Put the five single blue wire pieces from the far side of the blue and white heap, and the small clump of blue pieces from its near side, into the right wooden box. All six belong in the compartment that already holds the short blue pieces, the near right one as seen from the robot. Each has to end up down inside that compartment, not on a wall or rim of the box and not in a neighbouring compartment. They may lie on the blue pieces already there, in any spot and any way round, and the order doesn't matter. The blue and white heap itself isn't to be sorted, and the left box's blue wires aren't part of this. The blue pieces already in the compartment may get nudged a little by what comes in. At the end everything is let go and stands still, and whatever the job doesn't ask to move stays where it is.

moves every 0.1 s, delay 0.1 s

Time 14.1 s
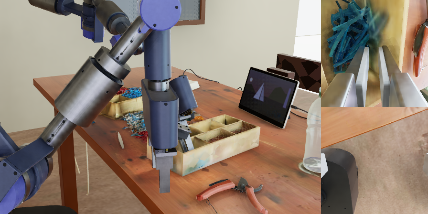C518 R499586414503600501515501401090e442572396 L518600473534583456552444435009e445513579

hold
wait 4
L499488501e506492506
L497461505e517472520
L495441510e524456530
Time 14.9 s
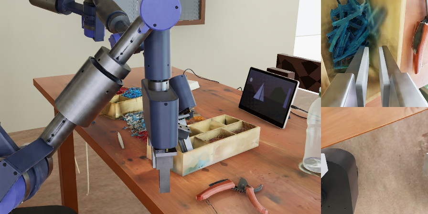C518 R499586414503600501515501401090e442572396 L517597473534583456552445435009e446511580

L497449511e518461526
L499476506e508482512
L501494502
hold
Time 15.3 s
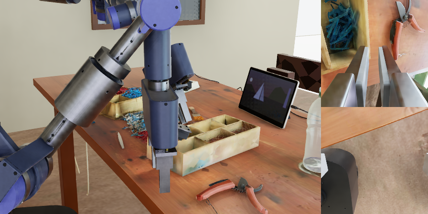C518 R499586414503600501515501401090e442572396 L516580475534583456551444435009e452499588

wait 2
L500501502e500500501
L502502509502502500500e502500505
L505503518504504499500e504499510
L507506527506505498500e506498516
